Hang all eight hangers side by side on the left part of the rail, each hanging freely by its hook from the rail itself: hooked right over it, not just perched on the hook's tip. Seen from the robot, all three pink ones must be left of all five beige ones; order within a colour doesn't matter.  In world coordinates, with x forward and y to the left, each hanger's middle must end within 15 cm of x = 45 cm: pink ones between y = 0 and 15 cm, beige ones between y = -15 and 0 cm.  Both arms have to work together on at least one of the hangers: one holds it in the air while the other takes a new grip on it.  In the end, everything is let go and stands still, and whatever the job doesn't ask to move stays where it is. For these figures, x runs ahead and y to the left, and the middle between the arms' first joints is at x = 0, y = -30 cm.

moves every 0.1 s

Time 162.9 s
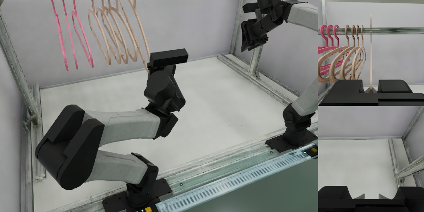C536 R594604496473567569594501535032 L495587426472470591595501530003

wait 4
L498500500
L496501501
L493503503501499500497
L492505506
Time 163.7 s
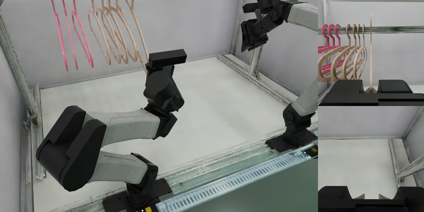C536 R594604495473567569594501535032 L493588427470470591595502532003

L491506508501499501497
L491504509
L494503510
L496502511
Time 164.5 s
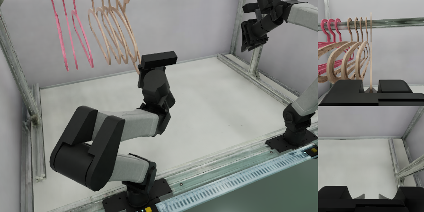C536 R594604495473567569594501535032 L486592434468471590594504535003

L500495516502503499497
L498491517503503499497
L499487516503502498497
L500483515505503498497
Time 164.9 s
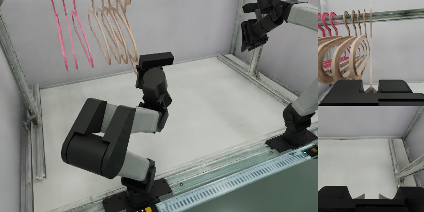C536 R594604495473567569594501535032 L484595438468473591594505534003

L501481512505503498497
L501483509505502498497
L502483506505501498497
L502484504504501498497
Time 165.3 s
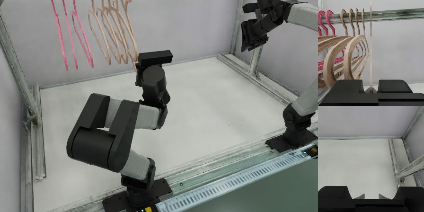C536 R594604495473567569594501535032 L484595441470473591594505533003

L501483502505501498497
L501482502505501498497
L501482501505500498497
L501482501505500498497
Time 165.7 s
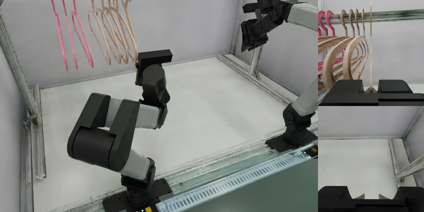C536 R594604495473567569594501535032 L484594441470472591594504533003

L501485501504500498497
L501491500503500499497
L501496500
L501498500
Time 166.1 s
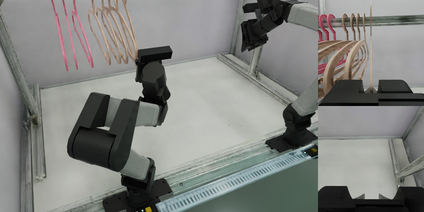C536 R594604495473567569594501535032 L484591442470470591595503533003

L500498500
L500497499
L500497499
L500497499
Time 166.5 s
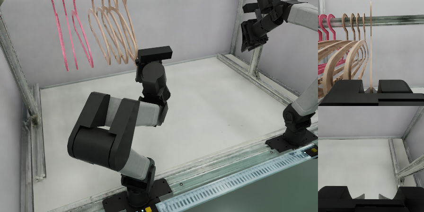C536 R594604495473567569594501535032 L485591442470470591595503533003

L499498499
hold
hold
hold
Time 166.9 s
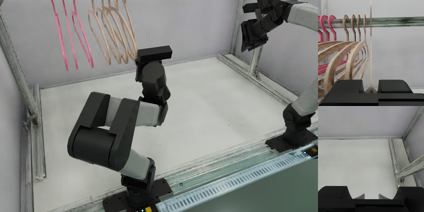C536 R594604495473567569594501535032 L484591442470469590595502533003

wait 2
L500502499
L500503499
L500506498
L501510496498500500497
L501514495
L502518495496500500497
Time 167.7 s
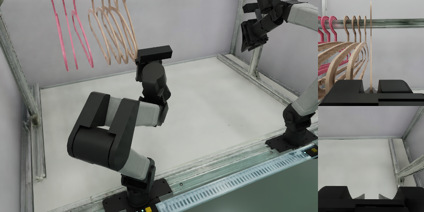C536 R594604495473567569594501535032 L485590441469468590595501532003

L501518495497500500497
L500516495497500500497
L498514498
L498513501
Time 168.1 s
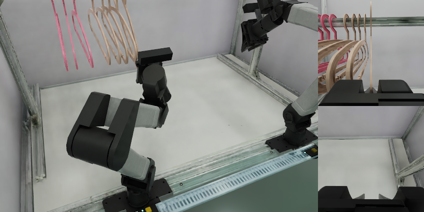C536 R594604495473567569594501535032 L485592441469469590595501532003

L496513505
L496514510
L494512514
L495508516
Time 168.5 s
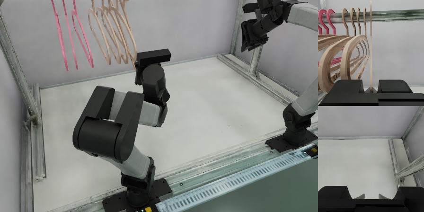C536 R594604495473567569594501535032 L483595443468471590594502534003

L496502516
L497500516
L499500513
L500501510
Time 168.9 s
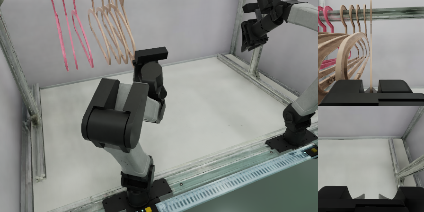C536 R594604495473567569594501535032 L481595448468471590594502534003

L501502507
L501502505
L500502505
L500502504
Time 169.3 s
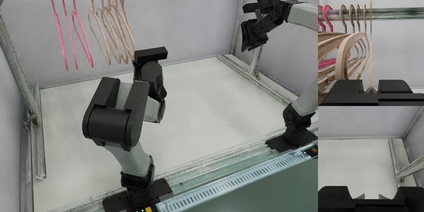C536 R594604495473567569594501535032 L482595448468470590594501533003

L500502504
L500502504
L500502504
L500502503
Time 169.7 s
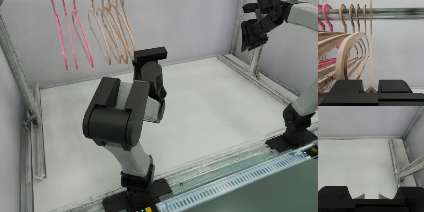C536 R594604495473567569594501535032 L482595448469470590594500533003

L500502503
L500501503
L500500502
L500500502
L500500502
L500500502
L500500502
L500500502
L501500502
L500500502
L500500502
L501500501
L501500500498501501497
L502500497496501501497
L504500494495501500497
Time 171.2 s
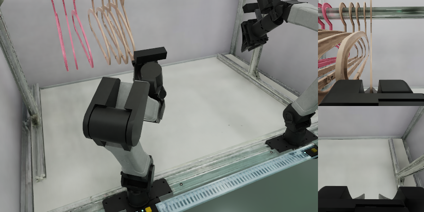C536 R594604495473567569594501535032 L482595448469471591594500533003

L504500492494500500497
L505501492494500499497
L503501495494500499497
L501501498494499498497
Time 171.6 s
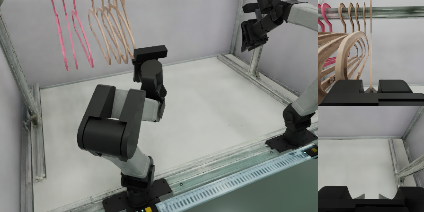C536 R594604495473567569594501535032 L482595446469475592595501532003

L500500499493499498497
L501496498492500498497
L503488492492501497497
L505479486492501496497
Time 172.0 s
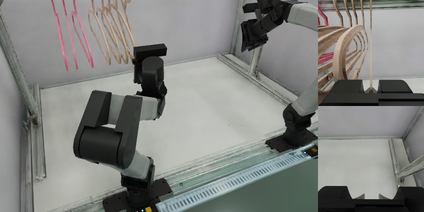C536 R594604495473567569594501535032 L483597445469485594595502531003

L506473483492501496497
L505470482492501496497
L505467481493500496497
L504463481494500495497
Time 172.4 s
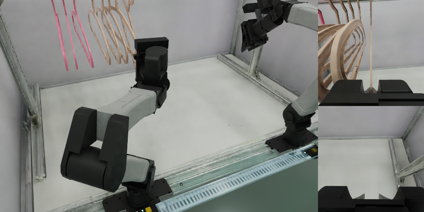C536 R594604495473567569594501535032 L486597439471502596596505529003

L504457481496499494497
L502454480498498494497
L501450481501497493497
L499448482502496493497
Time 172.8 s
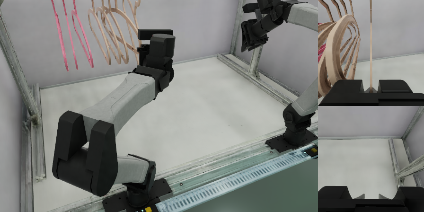C536 R594604495473567569594501535032 L490594432474519595597508524003

L497448483503495492497
L496450485504494491497
L495454488504492491497
L495459490504492492497
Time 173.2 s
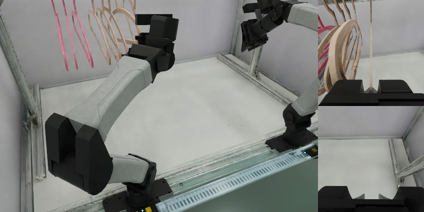C536 R594604495473567569594501535032 L491584424476525594597503524003

L496470495503492494497
L498484500500494496497
L499498504498495499514
L501506505497497501507
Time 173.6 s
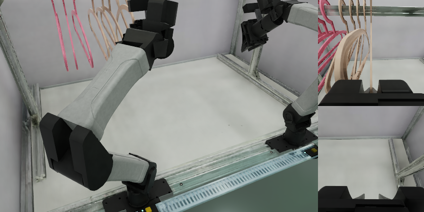C536 R594604495473567569594501535032 L490575422473523594596496528003

L502508507497498502514
L503508507497499502500
L504508507497500502507
L504507506497500502500
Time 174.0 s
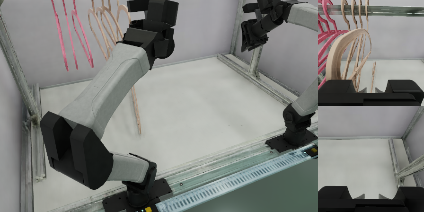C536 R594604495473567569594501535032 L489576422471523593595496531018

L504507506497500503500
L504507506497500503500
L504507506497501503500
L506508502497501503500
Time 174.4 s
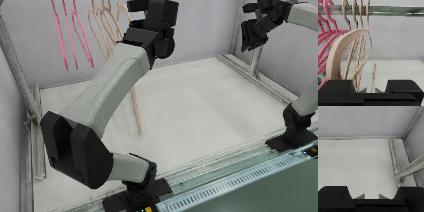C536 R594604495473567569594501535032 L489576422470523593595496531018

L508508498497501502500
L512516487497501502500
L514523477496500502500
L510534467496498503522
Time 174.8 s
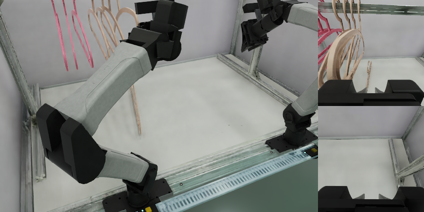C536 R594604495473567569594501535032 L496577420477524594597494525023

L502544463496495504522
L492544467496493506511
L487537475498491506500
L484525484499491506500
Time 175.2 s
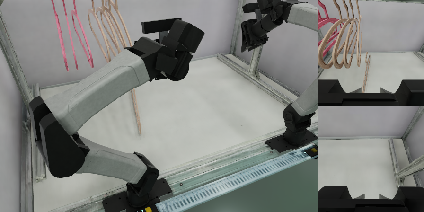C536 R594604495473567569594501535032 L500586412477527594597494526040

L485517490499493506500
L487512493499495506500
L489511494499497506500
L491511495499498507500
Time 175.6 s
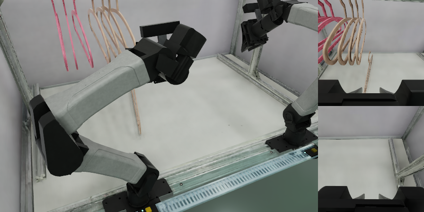C536 R594604495473567569594501535032 L498588411473526593595494529040

L491511495499498507500
L493509496498499506500
L495504497499499503500
L498501498
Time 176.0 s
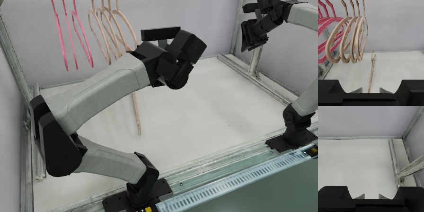C536 R594604495473567569594501535032 L496590410471526592595499530040

hold
hold
hold
hold
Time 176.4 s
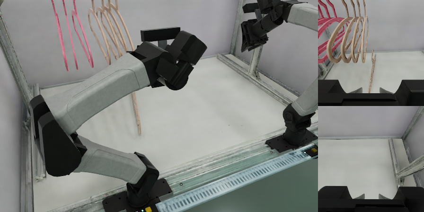C536 R594604495473567569594501535032 L496590410470526592595499531040

hold
hold
hold
hold
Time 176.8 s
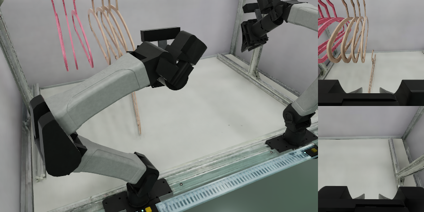C536 R594604495473567569594501535032 L496590410470526592595499531040

hold
hold
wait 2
R494501500501498501500
R488502499501496502500
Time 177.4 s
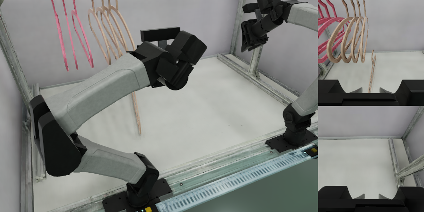C536 R595604495473567569594501535032 L496590410470526592595499531040

R470506498502489505500
R452507497504483508500
R431508497506475513500
R418507497507470517500
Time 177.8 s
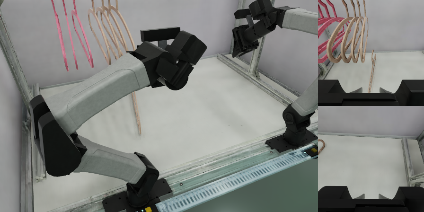C536 R582610493460567563587505550032 L496590410470526592595499531040

R410504497509467520500
R406501496511466521500
R405498494512465523500
R405496492513465524500
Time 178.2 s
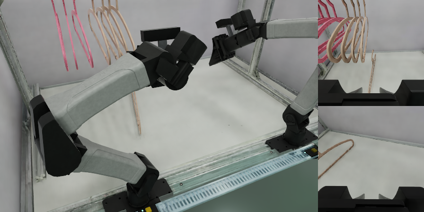C536 R560618490436559549569515571032 L496590410470526592595499531040

R406495490514465525500
R407494487515465525500
R408493484517465526500
R409492482517465528500
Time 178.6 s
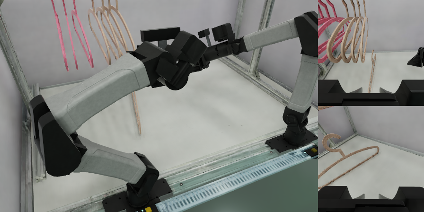C536 R529626487412541524535521591032 L496590410470526592595499531040

R411489480518465529505
R411485479519466531505
R417474481521469532500
R425466482521472533500
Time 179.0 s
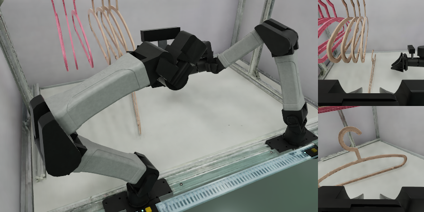C536 R504637481403522498502519598037 L496590410470526592595499531040

R445462485519478529500
R461464488515483524500
R478467492511489517500
R486470495508493513500
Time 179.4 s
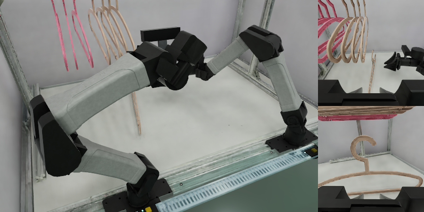C536 R494634478401508486487508599037 L496590410470526592595499531040

R491474496506495509500
R492479496505496508500
R492481497504496507500
R492481497504496506500
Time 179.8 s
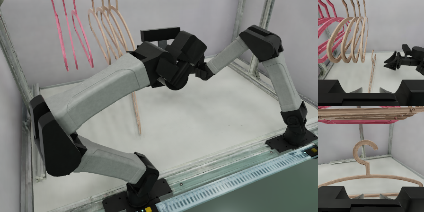C536 R492631478401503485485504599037 L496590410470526592595499531040

R493484497503497505500
R496491497502498503500
R498499497
R500502499
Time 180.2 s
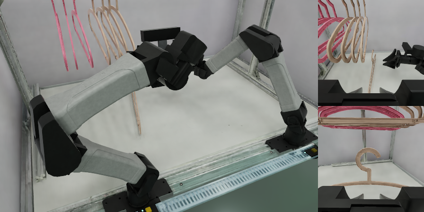C536 R491627477402500482482501598037 L496590410470526592595499531040

R500503501
R501503501
R501502501
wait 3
R498501500
R496501500
R490500497
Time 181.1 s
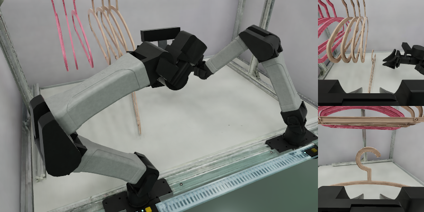C536 R490628477402500482482501598037 L496590410470526592595499531040

R484500495
R477499493
R473501492
R472503494498503497506
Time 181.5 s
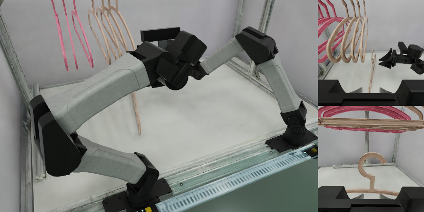C536 R484626474402498478478498598037 L496590410470526592595499531040

R474506496497504496506
R478508499497504496500
R481509501497505495500
R483510503497505495500
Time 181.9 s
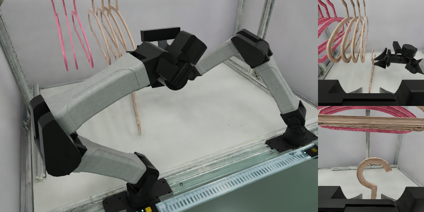C536 R476625471403497478478498598043 L496590410470526592595499531040

R485510503497505495500
R487509503498504496500
R489510503498504496500
R491510503498504496500
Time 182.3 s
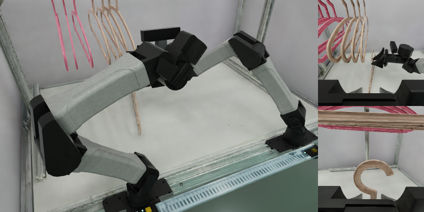C536 R472625471402497478478499598043 L496590410470526592595499531040

R493509503498504496500
R496508503498504496500
R497508504498503496500
R498508504498503496500
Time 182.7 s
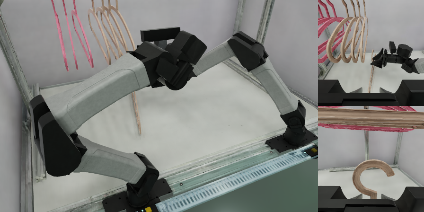C536 R471625471402498479479499598043 L496590410470526592595499531040

R498507504498503496500
R499508504498503496500
R499507504498503497500
R499505503499502498500
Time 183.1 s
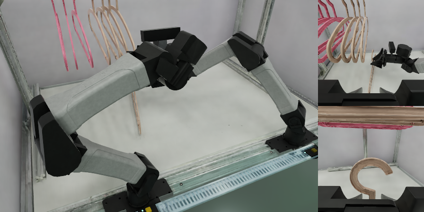C536 R471626471402500480480501598043 L496590410470526592595499531040

R499503501
hold
hold
R500498499
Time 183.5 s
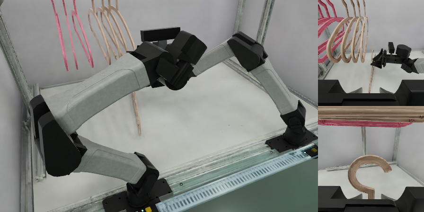C536 R471628472402501482482502598043 L496590410471526592595499531040

R500498500
hold
R500498500
R500498500
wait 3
L499503502
L499506503500501500500
R500498500500500500462 L498516507500503499500
R500498500500500500462 L496527510500504500500
R500499500500500500470 L496539516501507502506
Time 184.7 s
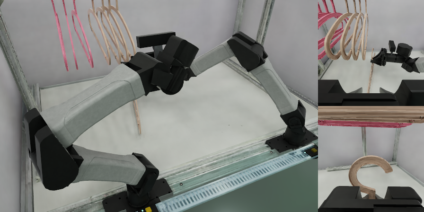C536 R471627472402501482482502598012 L494595411472526592595497530040

R500499500500500500488 L499543522504510502506
R500500500500500500488 L501545527507514503514
R500500500500500500488 L503543530511516503509
R501499500 L506534529514518503508
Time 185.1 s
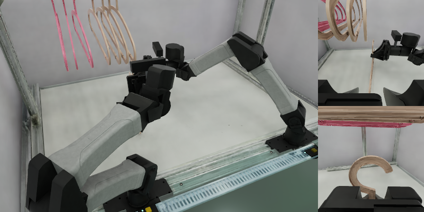C536 R471627472402501482482502598012 L489613416477523595597497524056

R501498500 L508528528515518504500
R501493501 L509515522514516504500
R502487503 L509506517512513503500
R505477512500503500490 L508497511510509502500
